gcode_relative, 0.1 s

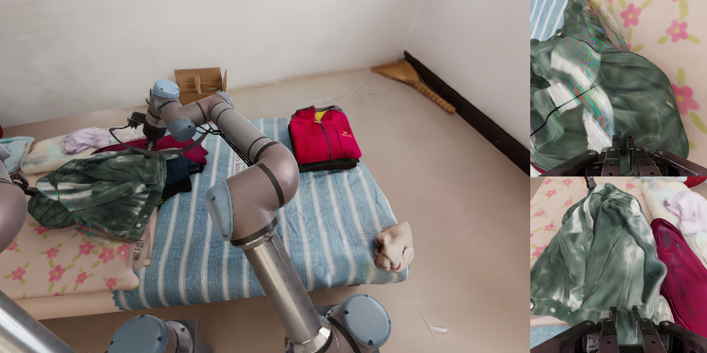R 633 376 184, -1 50 -87, 100 1 -1, 21. L 528 799 132, 27 -42 -87, -50 71 -50, 11. Camera -107 -31 901, 63 -4 -78, -8 -100 -2

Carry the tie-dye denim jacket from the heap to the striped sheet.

T1 G91 G1 X-2.9 Y-5.1 Z25.8 A0.0 B0.0 C0.0 S0.0
T2 G91 G1 X-2.7 Y-4.7 Z25.7 A0.0 B0.0 C0.0 S0.0
